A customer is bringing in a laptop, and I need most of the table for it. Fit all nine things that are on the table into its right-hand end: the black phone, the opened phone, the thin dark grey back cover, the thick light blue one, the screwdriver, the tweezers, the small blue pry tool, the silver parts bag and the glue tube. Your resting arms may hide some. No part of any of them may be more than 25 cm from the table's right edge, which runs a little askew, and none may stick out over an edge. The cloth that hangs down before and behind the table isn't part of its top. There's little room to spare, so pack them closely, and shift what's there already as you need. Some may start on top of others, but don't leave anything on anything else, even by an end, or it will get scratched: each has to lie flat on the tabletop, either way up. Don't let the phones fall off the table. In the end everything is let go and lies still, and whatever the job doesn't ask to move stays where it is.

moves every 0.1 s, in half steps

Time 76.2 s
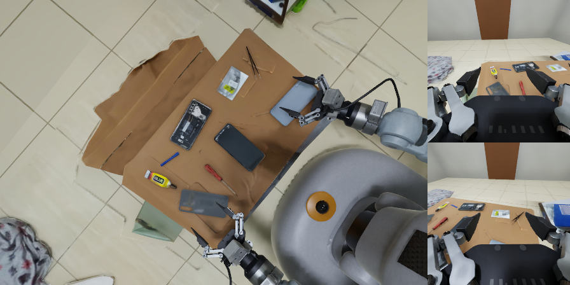C586 R550701298413531538541502591093e699670235 L492697214429528564567500574093e610671102

R503502499498492495500 L495500491495506496500
R506504500495484490500 L488502482491514490500
R511504504497478486500 L477496470487520489500
R513506505496472483500 L474494462484524487500
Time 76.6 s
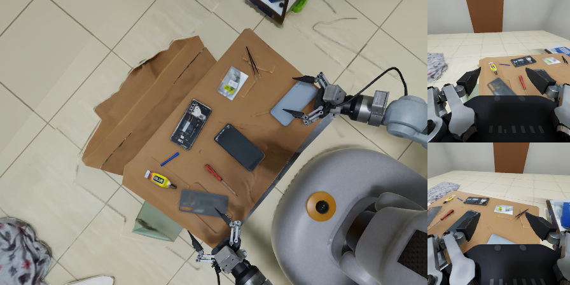C586 R551703297412540525529504596093e701668243 L490699210440538570575498566093e602669096

R513510505497470481500 L469494458479526488500
R513512510499470480500 L467494457478526489500e393454434
R515516506500470478500 L467498457478526489500e387438432
R516518508502470479500e504454611 L470504456477526489500
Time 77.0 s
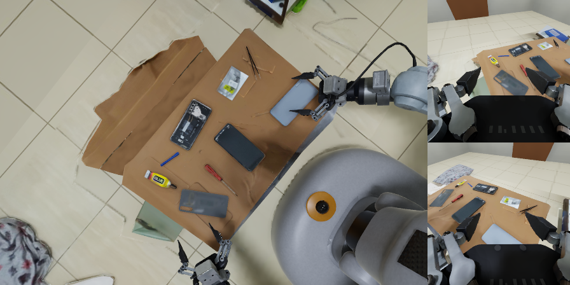C586 R554705297415552504507504600093e703662262 L485698202458554573587499550093e581659083

R514518508502470479500e501446614 L468504455477524489500
R516524508502470477500 L468502455476524491500e389404454
R516522508504470480500 L472500461481520495500e403398462
R517524507504470480500 L478504468483516495500
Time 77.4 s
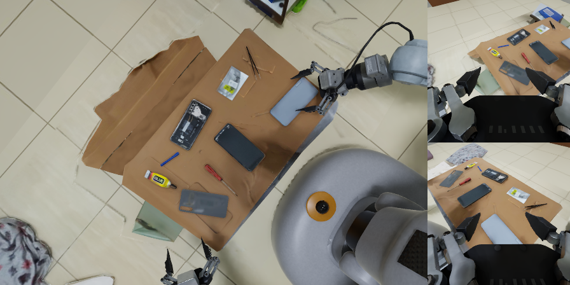C586 R558710297425564487485503599093e701652283 L480698195474567570594500535093e562643076

R515526506504470478500e470430604 L492506482491508494500
R515526506506470479500e464424604 L492500493
R517530507511470478500 Le483458489
R517530505508470480500 Le477448487
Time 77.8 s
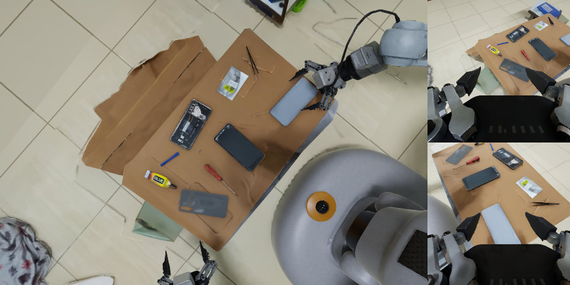C586 R561715297440576475464502593093e694640301 L479698193476568569595499533093e557636074

R516528504510470480500 L500504496
R514530508512470481500e453480548 L501504498
R514530503511470483500e453494538
R514530508513470484500 Le485466494
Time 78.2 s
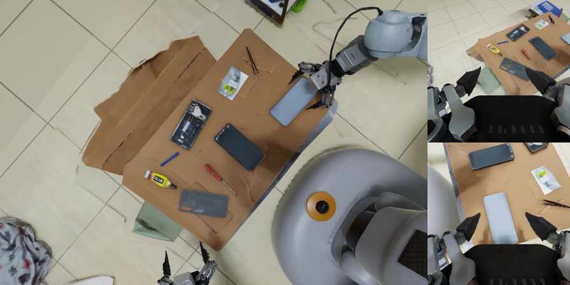C586 R565721298457585470444501583093e685637309 L479698193476568569595500533093e556633074

R505518504508482490500 Le483460493
R500514500505486493500
R506518500506484491500
R504516500505486493500
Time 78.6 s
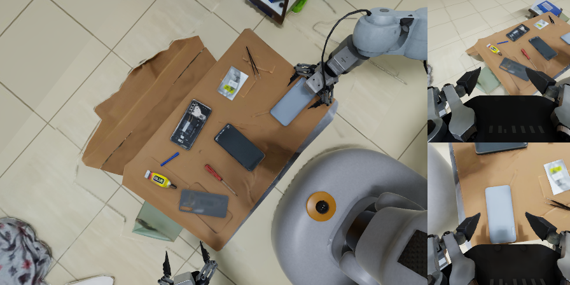C586 R566725298466589470435501576093e680640311 L479698193477569569595500532093e554628073

R504514500506488496500 Le488474497
R504514500506490496500 Le488470497
R503514497504490495500
R503514499504490495500
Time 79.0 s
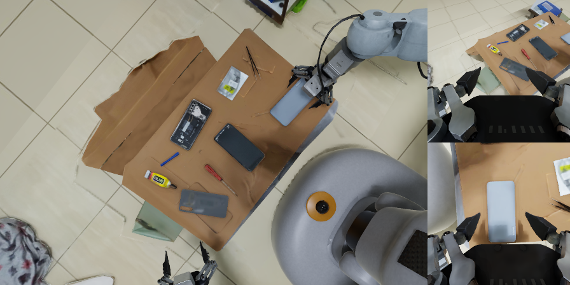C586 R567728298471591471429500571093e677642312 L479698193477569569595500533093e552625073

R500510500503492497500
R500504500
Le494488500
Le494488500
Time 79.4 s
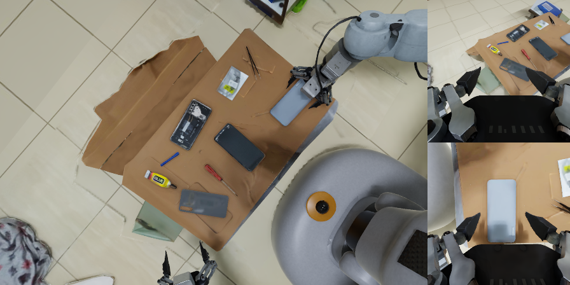C586 R567728298473592471427500569093e676642312 L479698193476568569595500533093e552624073

hold
hold
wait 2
R499514497
R497524497
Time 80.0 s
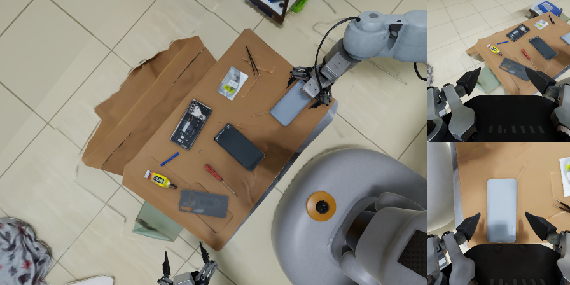C586 R567730298473592471427500569093e676643312 L479698193477569569595500533093e551624073

R498526495
R499522497
R499518497
R498516499
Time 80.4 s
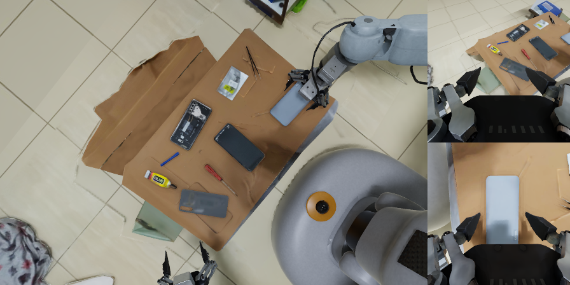C586 R567733298473592471427500569093e675645312 L479698193477569569595500533093e551624073

R498516499
R500516500
R501514498
R501510498
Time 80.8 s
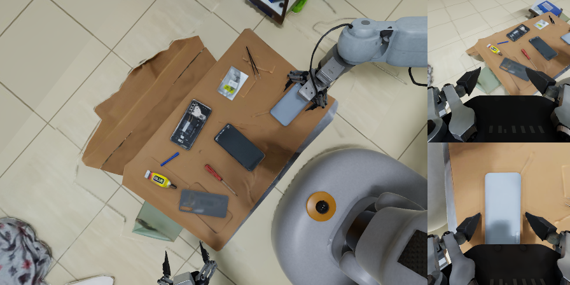C586 R567736298473592471427500569093e675646311 L479698193477569569595500533093e551624073

R498504499
hold
hold
hold
R498500499500500500469
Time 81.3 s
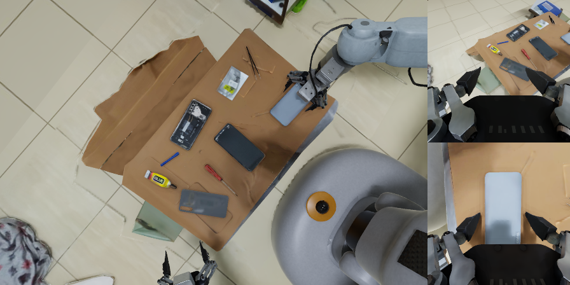C586 R567737297473592471427500569090e675646311 L479698193477569569595500533093e551624073

R500500500500500500469
R500500500500500500475
R500500500500500500487
R500500500500500500487
R500500500500500500487
R500490500
R500478500
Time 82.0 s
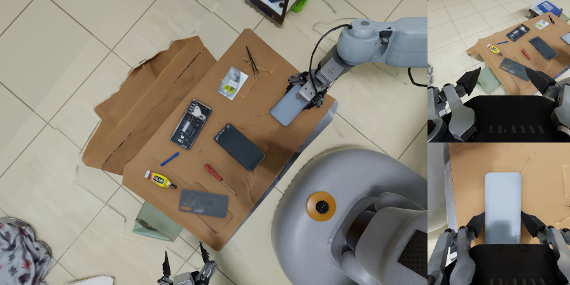C586 R567736297473592471427501569075e675646311 L479698193477569569595500533093e551624073

R499454502
R499436502
R497456503
R497484501
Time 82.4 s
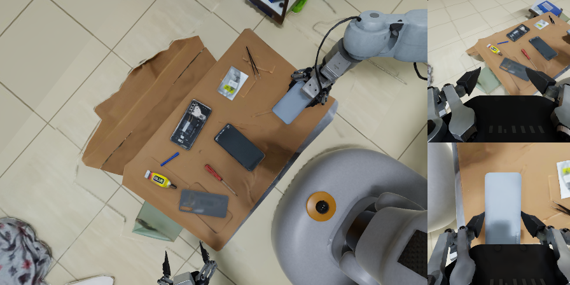C586 R567728298473592471427500569075e676642312 L479698193477569569595500533093e551624073

hold
hold
R523500481500496500490
R540500464500492500490
R532500472498492499490
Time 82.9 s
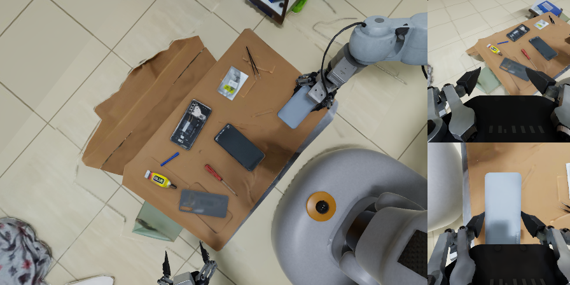C586 R571728294474592470426500567075e678640312 L479698193477569569595500533093e551624073

R523510479500494500490
R522520483500494500490
R526522478500494500490
R521518485
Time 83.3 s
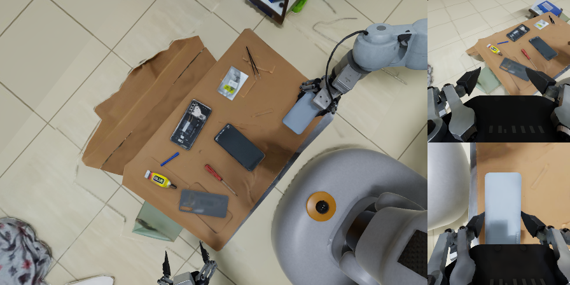C586 R575731290475592469423500564075e681638312 L479698193477569569595500533093e551624073

R516512487500496500490
R507512492
R504516500
R503518499
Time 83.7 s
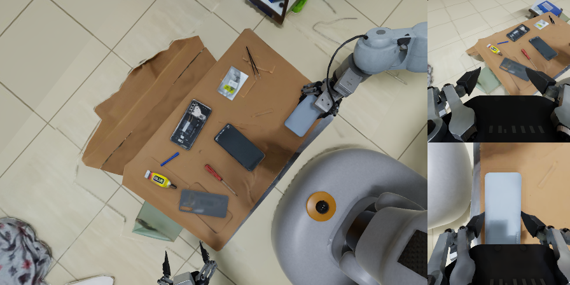C586 R577734289475592469422500562075e682637311 L479698193477569569595500533093e551624073

R501516498
R501516498
R501514498
R503508499
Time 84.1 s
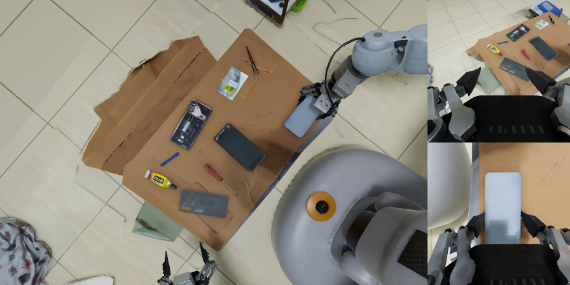C586 R577736289475592469422500562075e681639311 L479698193477569569595500533093e551624073

hold
hold
hold
hold
R499500502500500500514
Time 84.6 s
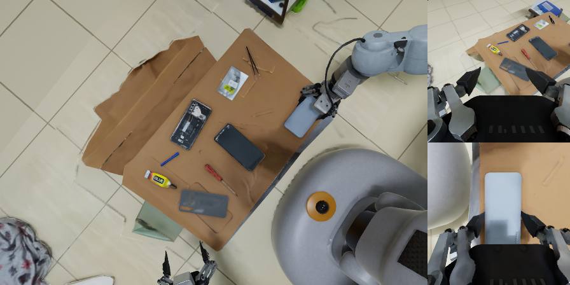C586 R577736288475592469422500562075e681639311 L479698193477569569595500533093e551624073

R499500502500500500513
R500500500500500500510
hold
hold
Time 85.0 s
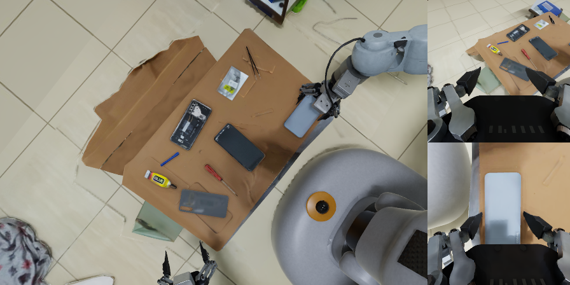C586 R577737289475592469422500562086e681639311 L479698193477569569595500533093e551624073

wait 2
R495472502500498500500
R493444506501496498500
R472444528508484497500
R454462542510472495500
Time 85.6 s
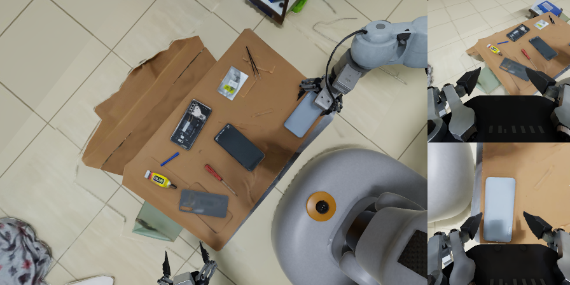C586 R575728292481593469416501555086e678639313 L479698193477569569595500533093e551624073

R455478534507480498500
R455486538508480497500
R455492545511472494500
R456492535507480498500e437502523
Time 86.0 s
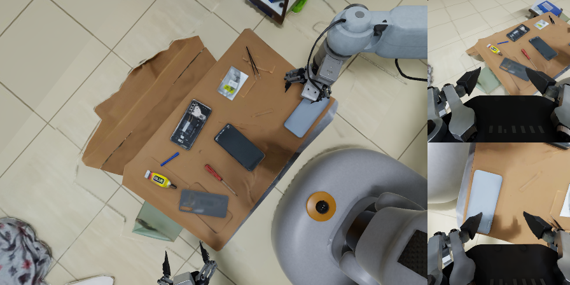C586 R566726299488595472408500540086e664646316 L479698193477569569595500533093e551624073

R460496536507480498500e439488525
R458500548513472494500
R460498536510480497500
R459498533507480498500
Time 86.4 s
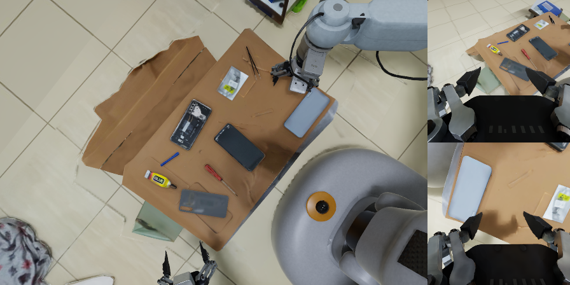C586 R559725307494597478403500524086e652645319 L479698193477569569595500533093e551624073

R458502546512472496500e430480520
R462498532509480499500e444468521
R464500537509480499500
R458504548511472498500
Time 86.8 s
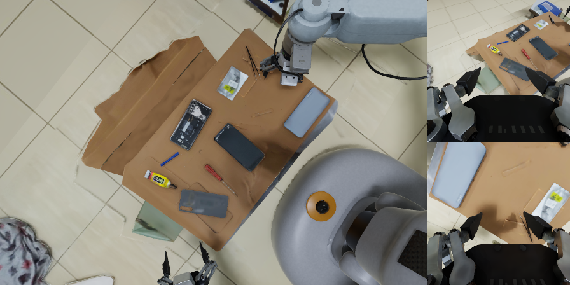C586 R551725315499599484400500505086e641642322 L479698193477569569595500533093e551624073

R463502535509480499500
R463504535509480499500e451470511
R459506544513472499500e444460512
R464502537511480500500
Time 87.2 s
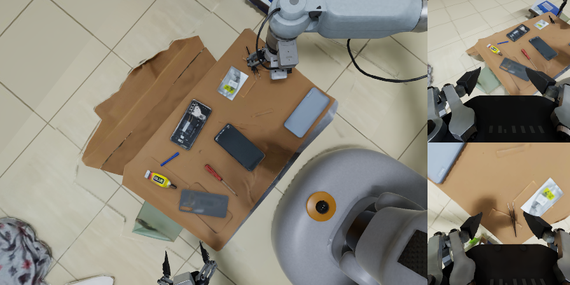C586 R543726322501600491401500488086e630638323 L479698193477569569595500533093e551624073

R471504531508484501500
R472506532508482501500
R471504525506484500500e466468506
R477504521506488502500e469462507
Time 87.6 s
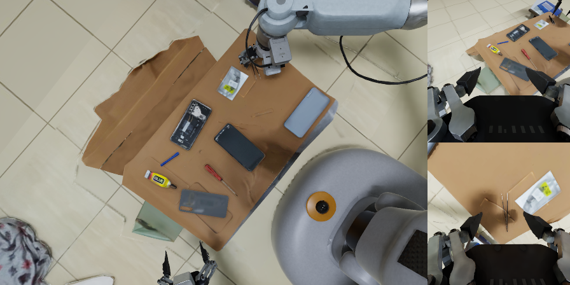C586 R537727327501600496403500477086e624635323 L479698193477569569595500533093e551624073

R488502521506492500500
R490502515504494500500
R487502512502492501500
R487502512502492501500e481476503
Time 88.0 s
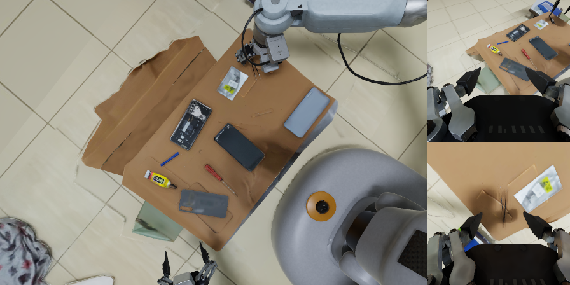C586 R535728330500600498404500471086e621633324 L479698193477569569595500533093e551624073

R489502513504494501500e481470503
R489500513504494500500
R489502511504494500500
R491502507
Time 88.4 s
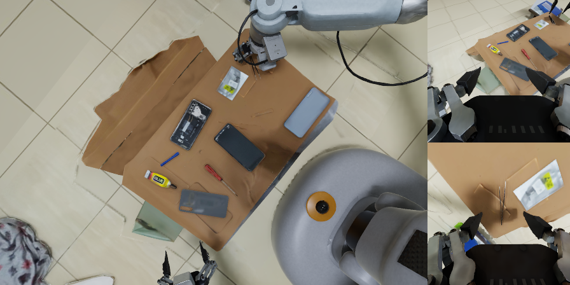C586 R533728332500600501405500467086e619630324 L479698193477569569595500533093e551624073

R497500503
hold
hold
R499506502500500500460
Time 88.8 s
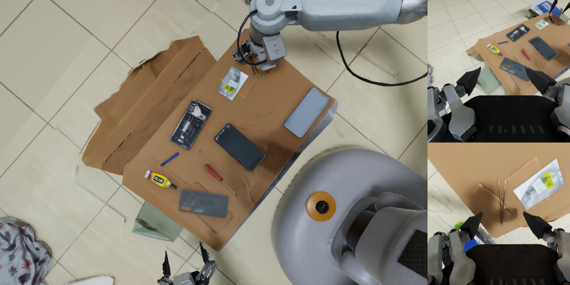C586 R532728332500600501406500467082e619630324 L479698193477569569595500533093e551624073

R499512502500500500460
R500516500500500500460
R503518499500500500466
R502518501500498500479e493488502
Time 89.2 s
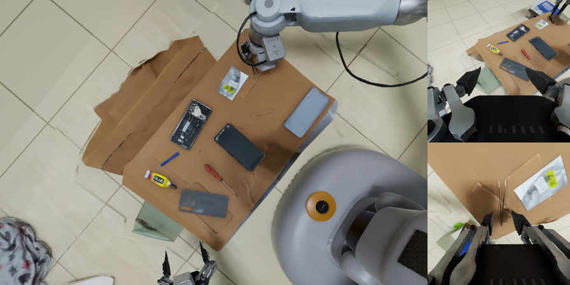C586 R532731332499600501406500467035e618630324 L479698193477569569595500533093e551624073

R502518501500498500488e491486501
R501514503
R500514500
R500514500
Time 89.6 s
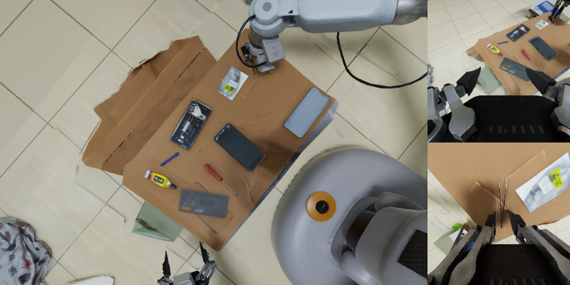C586 R532734333499600501406500467027e617629324 L479698193477569569595500533093e551624073

R503518499
R501514498
R501508498
hold
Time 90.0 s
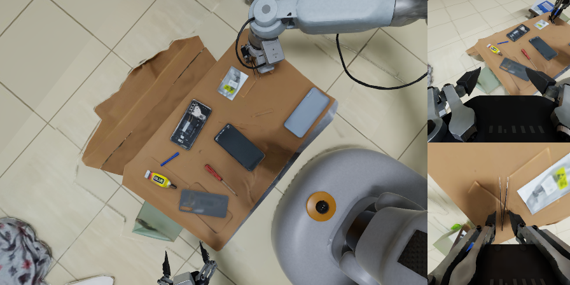C586 R533736333499600501406500467027e617630324 L479698193477569569595500533093e551624073

hold
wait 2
R500502500500500500473
R500502500500500500473
R500500500500500500481
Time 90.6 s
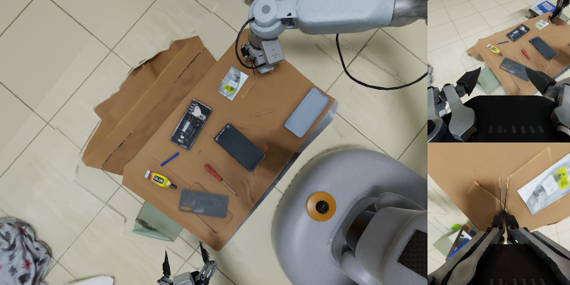C586 R533736333499600501406500467008e617630323 L479698193477569569595500533093e551624073

R500500500500500500493
R500500500500500500493
R500500500500500500493
R500488500
R500478500
R500454500
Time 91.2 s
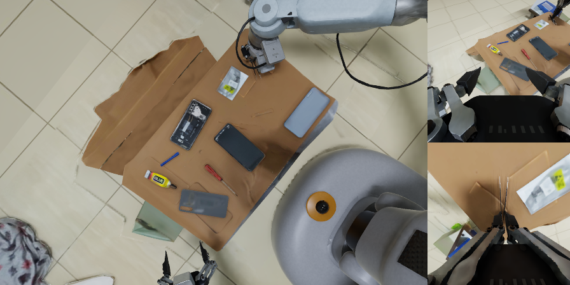C586 R533734332500600501406500466008e617629324 L479698193477569569595500533093e551624073

R499436502
R497454503
R497482503
Re497490501
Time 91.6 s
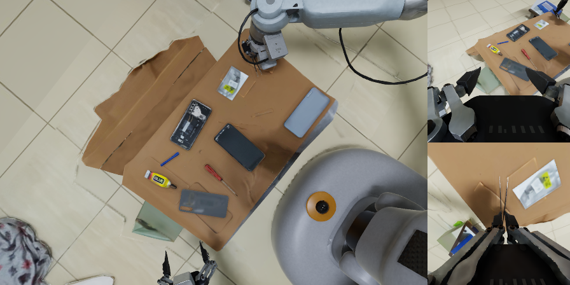C586 R532727332499600501406500466008e618626325 L479698193477569569595500533093e551624073

hold
R501496503
hold
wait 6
R506498474500494500493
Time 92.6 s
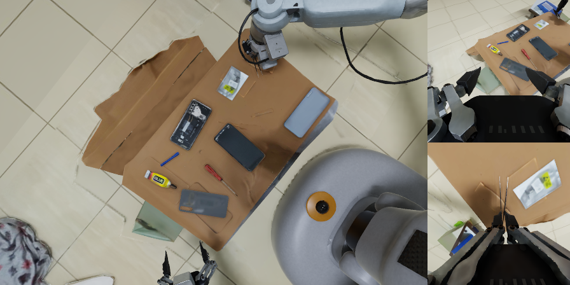C586 R533726332499600501406500466008e619625325 L479698193476569569595500533093e551624073

R510496446500486500493
R513496428500482500493
R515496424501480498493
R516496425499480497493e503484503
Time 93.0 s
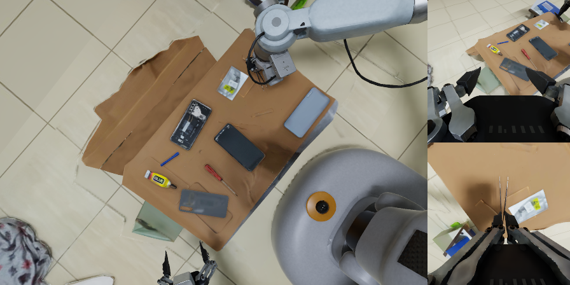C586 R535726319500600501410500455008e621624326 L479698193476569569595500533093e551624073

R511498451498488499493e499480504
R509498454500488500493
R514498443502484501493
R515498424500480500493
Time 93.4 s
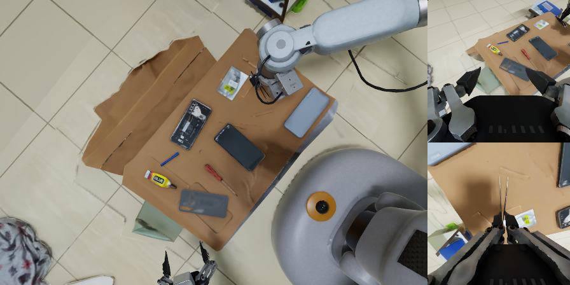C586 R537725307500600501415500447008e621622326 L479698193476569569595500533093e551624073

R511500449500486500493
R511502451500488500493
R511504438500484500493e486488499
R515506422498480499493e479486498
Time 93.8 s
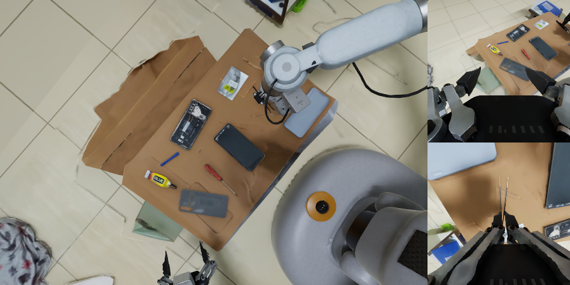C586 R540725298499600501420500440008e620621326 L479698193476569569595500533093e551624073

R510502448500486500493
R509504450500486500493
R511508440500484500493
R514512426500482500493
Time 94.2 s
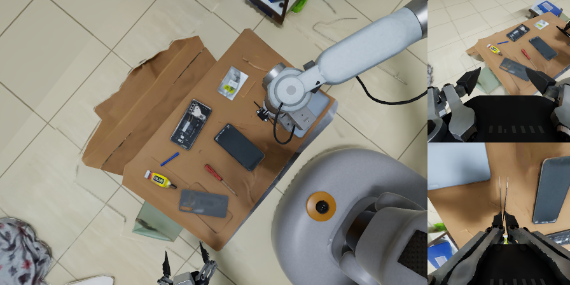C586 R542726285499600501427500431008e616621325 L479698193476569569595500533093e551624073

R512510447501486498493
R509516461501490498493e476494495
R505522470500492500493e477494493
R507522471500492500493
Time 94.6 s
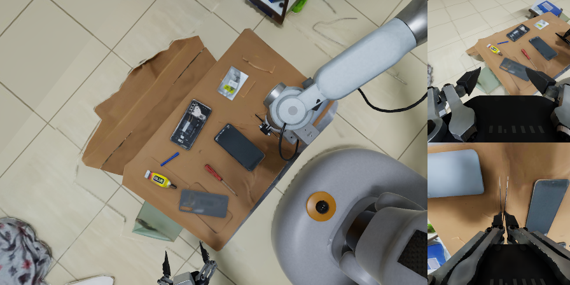C586 R544730277500600501432500427008e612621324 L479698193476569569595500533093e551624073

R504518478500494500493
R502514479
R503514488
R500516494
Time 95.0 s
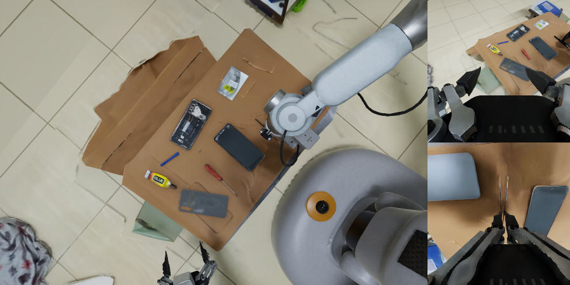C586 R544732275500600501434500425008e611622323 L479698193476569569595500533093e551624073

R501518498
R498518499
R498516499
R499512497e491498496
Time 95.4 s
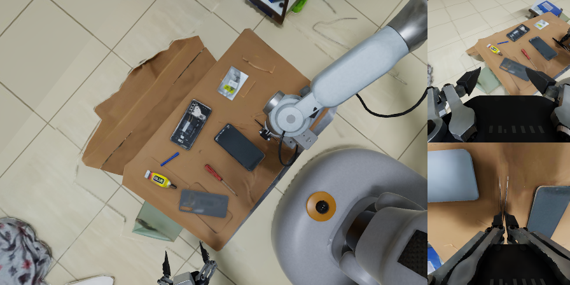C586 R544735275500600500434500425008e610623323 L479698193476569569595500533093e551624073

R499508497e492494499
hold
hold
hold
hold
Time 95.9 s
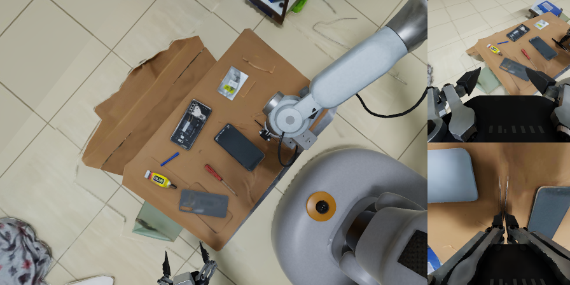C586 R544736275500600501434500425008e610623323 L479698193476569569595500533093e551624073

hold
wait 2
R500500500500498500518
R500500500500498500518
R500500500500500500515
